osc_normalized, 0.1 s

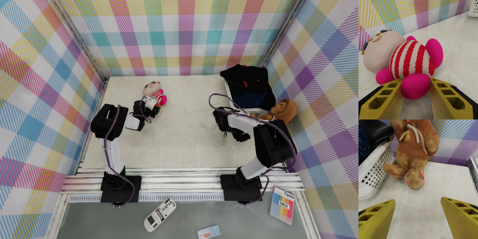R 265 -357 85, 20 -78 -60, -97 -25 0, 81. L 477 163 35, 83 -38 -41, -47 -87 -15, 39. Camera -108 0 849, 50 1 -87, -1 -100 -1

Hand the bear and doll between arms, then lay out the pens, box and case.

[0.000, 0.000, 0.000, 0.000, 0.000, 0.000, -0.75, -0.006, 0.000, -0.011, 0.000, 0.013, 0.000, -0.42]
